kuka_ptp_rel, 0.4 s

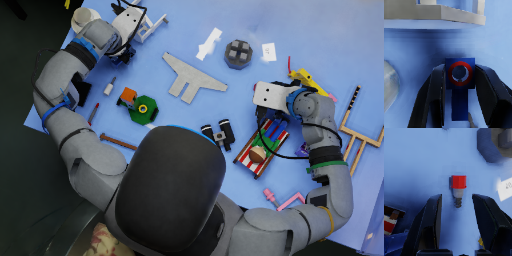R joints -42 -40 37 13 -7 5 56, 325 -88 49, 25 53 -81, 92 12 37, 30. L joints -54 65 -50 23 -55 64 -22, 312 260 30, 27 -11 -96, -35 -94 1, 26. Camera -14 -32 1008, 20 8 -98, 36 -93 0

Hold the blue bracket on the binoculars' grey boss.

R: GRIP(31.1)
L: PTP_REL {A1 0.07, A2 -0.19, A3 -0.12, A4 0.34, A5 0.12, A6 -0.32, A7 -0.10}
L: GRIP(0.0)
